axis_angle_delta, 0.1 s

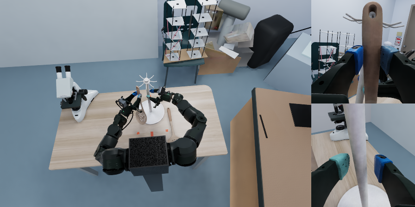R 429 -31 272, 48 86 -16, 87 -49 -1, 37. L 376 36 362, 65 -65 39, -74 -66 14, 24. Camera -174 -26 1219, 49 -3 -87, -11 -99 -2

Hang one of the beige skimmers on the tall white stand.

right position: 0.0 0.0 0.0; gripper: 3.6
left position: 0.4 -0.5 0.1; rotation: 0.40 0.18 -0.90 0.5; gripper: 0.0
